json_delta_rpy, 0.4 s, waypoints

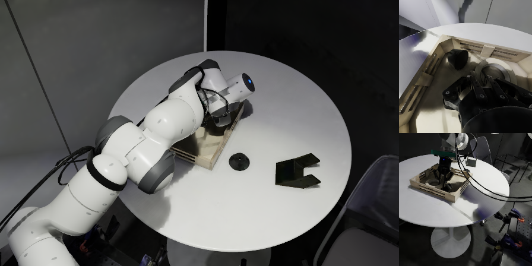R 676 39 17, -23 63 -74, 94 35 0, 22. Camera -121 -517 1220, 52 31 -80, 52 -86 0

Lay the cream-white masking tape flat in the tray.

{"arm": {"position": {"x": 0.0, "y": -0.1, "z": 4.8}, "rotation": {"roll": 0.2, "pitch": 0.1, "yaw": -0.1}, "grip": 0.01}}
